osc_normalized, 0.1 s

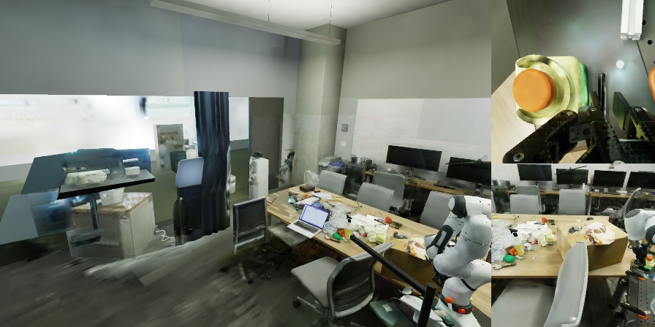R 154 -159 58, -43 -16 -89, 23 93 -28, 21. Camera -878 1262 1215, 96 -12 -26, -12 -99 0

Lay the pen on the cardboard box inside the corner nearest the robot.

[-0.005, -0.001, -0.010, 0.000, 0.000, 0.000, 0.52]
